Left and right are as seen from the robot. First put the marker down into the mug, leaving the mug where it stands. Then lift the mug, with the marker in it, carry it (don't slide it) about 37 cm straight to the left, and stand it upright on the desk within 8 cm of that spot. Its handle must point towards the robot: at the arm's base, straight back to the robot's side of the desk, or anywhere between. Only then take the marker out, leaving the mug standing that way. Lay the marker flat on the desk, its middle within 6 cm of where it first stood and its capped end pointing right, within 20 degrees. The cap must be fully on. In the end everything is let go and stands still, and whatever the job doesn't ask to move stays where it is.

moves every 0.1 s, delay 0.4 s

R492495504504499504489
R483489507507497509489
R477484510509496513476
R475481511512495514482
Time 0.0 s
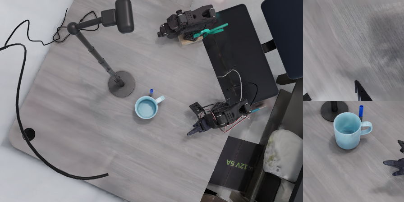C586 R542751240448583479573556539115

R475480514513495513475
R476480515514496513484
R477481517514496512479
R477481519516497511487
R479481520516497510485
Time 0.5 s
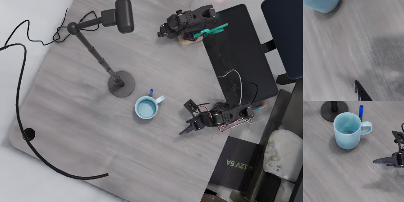C586 R532745245437577490560557557085

R480481521517497510491
R481481523518498509489
R483482523518498508493
R484482524518499507494
R485482526518499506500
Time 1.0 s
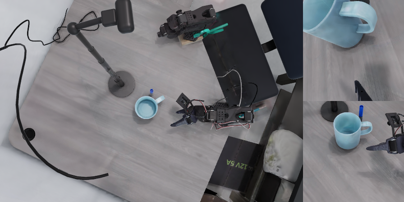C586 R523738254426567504547547574061

R488483524517500505500
R490485521515500504500
R492487517512500503500
R495491509506500503500
R496492508506500503500
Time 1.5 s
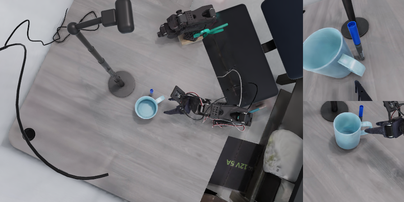C586 R515731268420556523540522589051

R496492510507500502500
R496491510506501502500
R497492508506500502500
R497492508506500502500
R497493508505500502500
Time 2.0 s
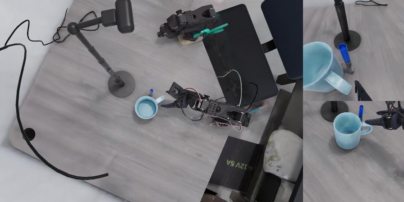C586 R513728273419552529540510591051

R497493507505500503500
R497493506504500502500
R498495504502500502500
R499496501
R499496500
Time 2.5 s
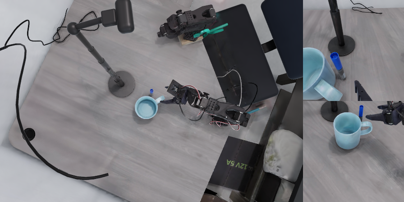C586 R512726277419549534540502592051

R499496501
R499497501
R499497501
R499497501
R499496501
R499496501
R499497501
R499497501
R499497501
R499497501
R491501496501497501500
R483505491501494501500
R480508493501495501494
R478507497501496502494
R481505501501498502494
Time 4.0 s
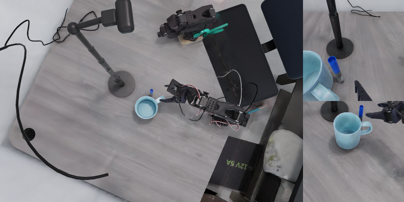C586 R511726278419548535540501592051

R483502503
R486501499501498502488
R488501495501497502489
R491499492501496502484
R494499492501497502489
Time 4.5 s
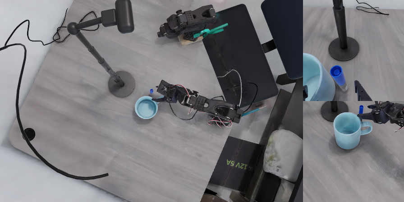C586 R502732278418549531536500593045

R495496495501498503470
R497497497501498502474
R498497497501499502486
R498496497500499502488
R497496498500499502488
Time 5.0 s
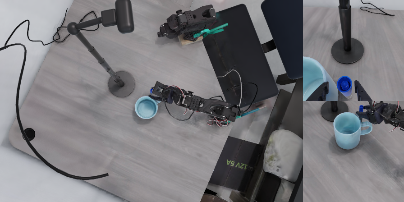C586 R499734277417548528532500595015

R497496498501499502488
R498480497
R498463497
R498447498501499503490
R498438498501499504490
R499435498501499504490
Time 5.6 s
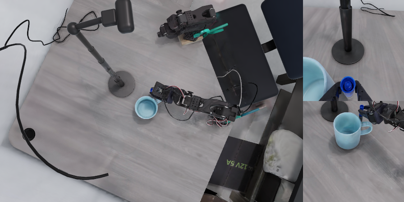C586 R499733277417549528532500595013

R498444499501499504490
R500458498501499503490
R501472498501499503490
R502484498
R502492498
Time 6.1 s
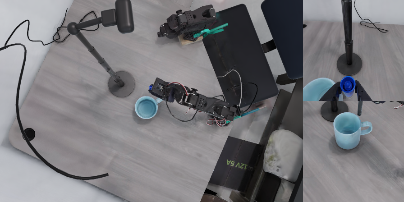C586 R497709277416547528532500595013

R501496498
R500498499
R500498499
R501498499
R501498498
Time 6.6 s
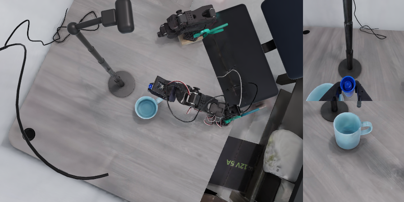C586 R497700276415545528531500595013

R501498498
R500498498
R500498499
R501497499
R501497499
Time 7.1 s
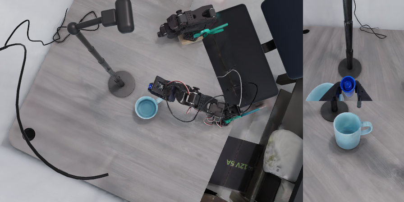C586 R497701276416546528531500595013

R500498498
R499495487502495502490
R499491476504490503490
R499490465506486504490
R500489463506485506490
R500493474504489504490
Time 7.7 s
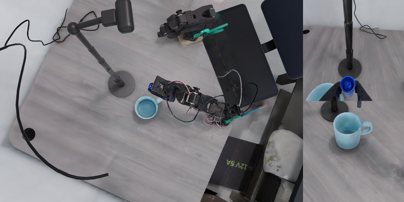C586 R497701276416546527530499595013

R498508483503492499490
R496521482504491496490
R497519484503493497490
R498520492502496496490
R496526497502497495490
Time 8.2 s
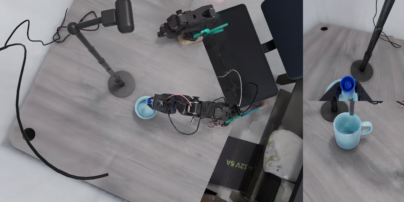C586 R496700262411543513511492599013

R497518496501498496490
R498515497501498497490
R496521498502498495490
R495525498501498494490
R495521499501498496490
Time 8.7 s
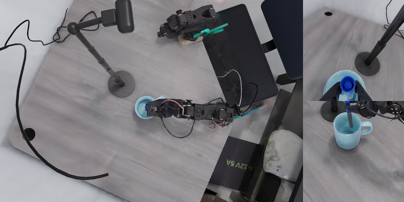C586 R495714259416554508503488599013

R496520499501498496490
R496517498501499496490
R496513499501499497490
R497510499501499498490
R497507499
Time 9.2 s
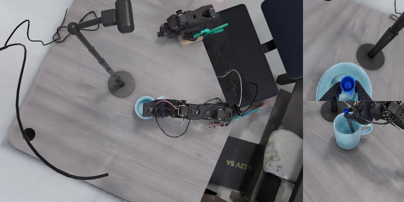C586 R493725259421561508500486599013

R497505499501499500490
R498502499501499500525
R499499499500499501525
R499497498500499502520
R498497499500499502505
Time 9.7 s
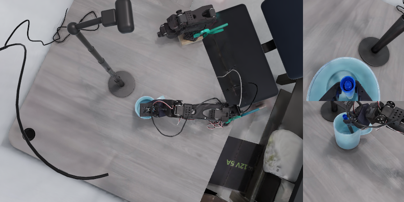C586 R493732259425566508498486599013

R498497499
R498496499
R498496499
R501490505503499499500
R502483511507498497500
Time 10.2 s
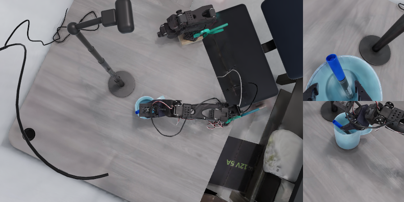C586 R493732259425566508498486599036

R498488516511495497500
R494497519513494498500
R496501512508497498500
R496499510506497499494
R496500511507496498494
R496500512507497499500
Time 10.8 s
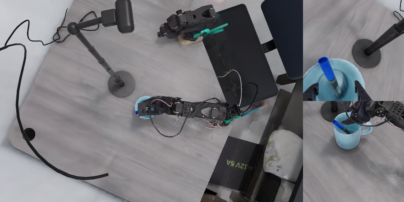C586 R492729264428568512489472595036

R496499509506497500500
R498499505503499500500
R498498505505497499500
R498497506509493498500
R498497506508494498500
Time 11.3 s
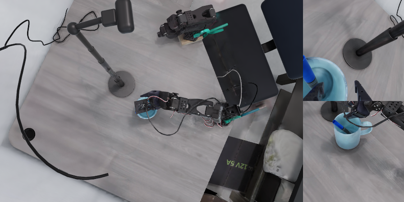C586 R490730269429568515482461591031

R499495504508493498500
R499494503510491497500
R499494502506494499500
R499496501
R500498501
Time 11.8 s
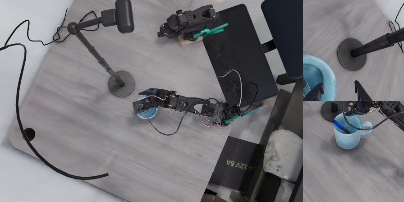C586 R489730271430570516471452583031

hold
hold
hold
hold
hold
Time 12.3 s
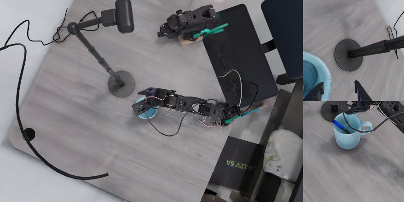C586 R489729272430569517466448578031

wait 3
R501509495499498496510
R501518490498497492510
R501525494498498490513
R500527499498500490508
R499523503498501493505
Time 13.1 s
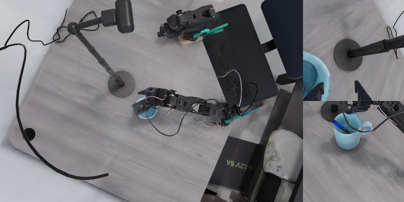C586 R489728272430570517466447578032

R498518506499502496500
R497512505
R497512505500501499500
R497509504
R498510503
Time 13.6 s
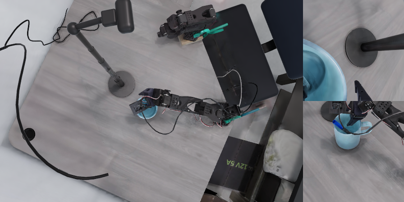C586 R489742272443581514458457580046

R499503494499498499495
R501499485499496498495
R503496483499495498488
R505494483499495497490
R506493484499496497485
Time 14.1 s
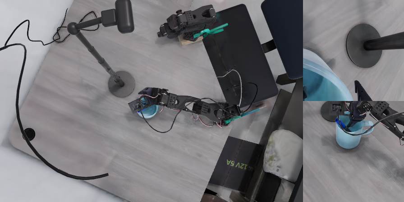C586 R489745273444581514459457580045

R505492484499496497489
R505491483500495498485
R505492484500495498489
R506492486500496498488
R506494486499496498492
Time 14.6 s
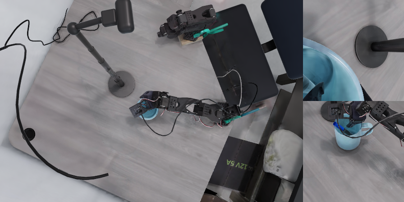C586 R491744268448585511452461579028

R504494488500496498494
R504495490500497498500
R501496493500498501493
R500499495500499500495
R500501496
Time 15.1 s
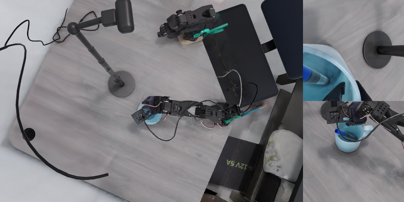C586 R494740262451587507446463576008

R498499496
R499499496
R503495496
R506490496
R510486496
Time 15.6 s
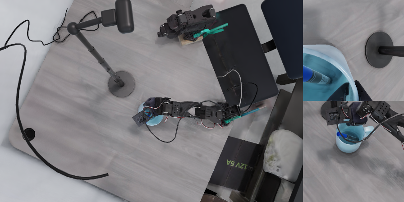C586 R495739261452588506444464575005

R511480496
R511477495500499503496
R511478495500499503496
R506484496500499503496
R501492497500499503496
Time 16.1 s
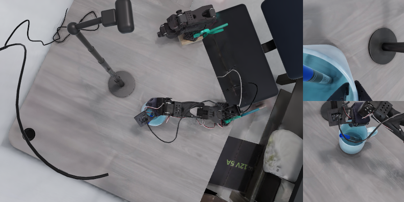C586 R498737261456589506443467575005

R499495497500499503496
R499495497500499503496
R499494497500499503496
R499494497500499503496
R498494497500499504496
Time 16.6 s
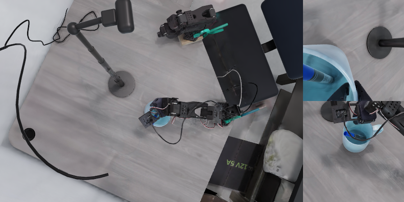C586 R502732260456590506443467575005

R498494497500499504496
R499494497500499503496
R498494497500499504496
R498493497500499504496
R498493497500499504496
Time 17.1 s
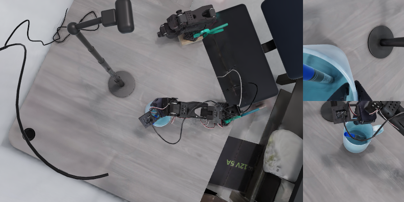C586 R502732260457590506443468575005

R498493497500499504496
R498494497500499504496
R498494497500499504496
R497495484498499503496
R496494471495498504496
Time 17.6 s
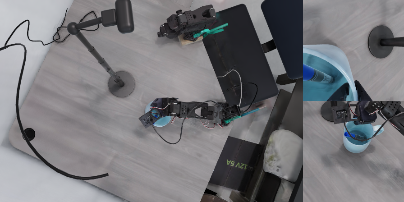C586 R502732260457590506443468575005

R498494463494497503496
R500495463493498502496
R500496470495498502496
R502496469495498502496
R504496466493499501496
